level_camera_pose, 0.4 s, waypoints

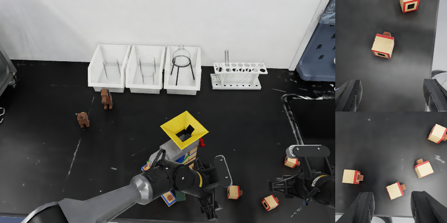R 309 577 259, -2 86 51, 100 -1 5, 33. L 136 671 270, 59 80 13, 15 5 -99, 60. Camera 766, 0 76 65, 100 0 0
R577644315498586551600499505033 L534668317559580513515505401060

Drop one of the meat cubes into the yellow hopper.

R578646315500587550600498504033 L542670321560578515513509401060
